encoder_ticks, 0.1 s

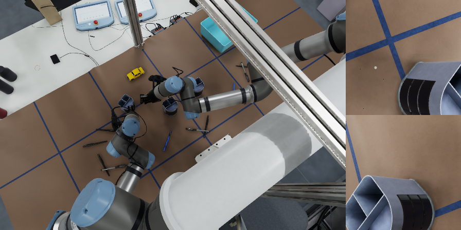R joints 28 -24 58 -47 96 103, 543 207 145, 33 49 -81, -33 -74 -59, 25. L joints -38 -100 -111 -119 -93 -135, 510 301 149, 48 -14 -87, 79 -37 50, 26. Camera 61 329 1361, 25 -17 -95, -56 -83 0
2368,1774,2707,1514,3144,3218,25,1616,910,790,696,990,514,26

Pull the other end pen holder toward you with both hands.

2379,1808,2633,1555,3157,3211,26,1598,892,829,679,976,518,26
